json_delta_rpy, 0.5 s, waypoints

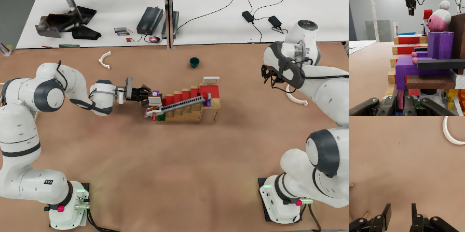R 472 -482 286, 0 0 -100, -40 -92 0, 36. L 518 89 102, -2 -99 -17, -100 2 -2, 10. Camera -157 -10 1206, 44 0 -90, -2 -100 -1

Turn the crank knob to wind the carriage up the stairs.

{"right": {"position": {"x": -0.2, "y": -0.1, "z": 0.1}, "rotation": {"roll": 0.0, "pitch": -0.1, "yaw": 0.1}}, "left": {"position": {"x": -0.1, "y": 7.9, "z": 1.0}, "grip": 0.26}}
